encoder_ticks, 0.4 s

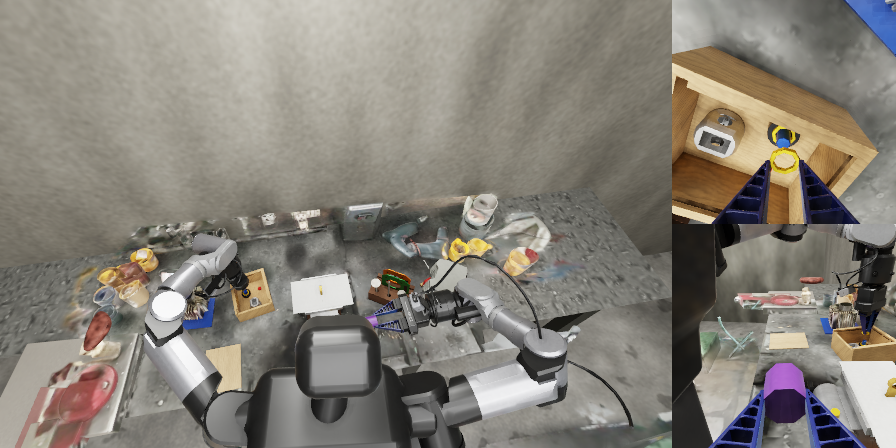R joints -51 -100 67 -109 -4 -71 -31, 253 -145 235, -13 99 -9, 99 13 1, 31. L joints -99 69 -99 -69 -66 -72 117, 470 321 78, 1 0 -100, 71 70 0, 24. Camera -106 -21 1155, 62 -2 -78, -5 -100 -1
1472,914,2811,813,1998,1238,1698,31,923,2835,916,1262,1293,1232,3376,24

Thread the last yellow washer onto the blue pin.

1502,884,2821,803,1955,1215,1653,0,934,2828,915,1266,1291,1246,3375,13
